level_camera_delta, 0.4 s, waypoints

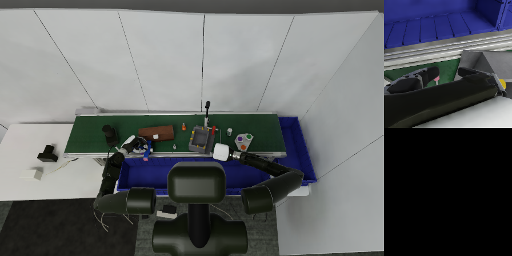R 131 1202 520, -10 90 43, -99 -15 8, 28, tips -5 123 171, -8 170 177, -15 118 112, -34 121 109, -54 124 107. L -308 1186 560, 81 58 -6, 1 8 100, 22, tips 5 131 166, 8 174 170, 20 125 109, 38 127 108, 58 129 106. Camera 1270, -2 86 51, 100 2 0

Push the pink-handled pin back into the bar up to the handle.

R500500500500500500506t500501500i500499500l500500500 L500514492499499500478t500499501i500499500
